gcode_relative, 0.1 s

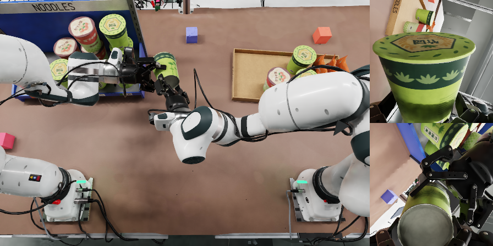R 366 85 272, 93 26 -26, 1 68 74, 78. L 380 93 269, -6 -99 -9, 30 -10 95, 90. Camera -91 13 1034, 35 1 -94, 0 -100 -1

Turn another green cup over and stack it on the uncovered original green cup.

T1 G91 G1 X0.0 Y0.0 Z0.0 A0.0 B0.0 C0.0 S37.4
T2 G91 G1 X0.0 Y0.0 Z0.0 A0.0 B0.0 C0.0 S89.8
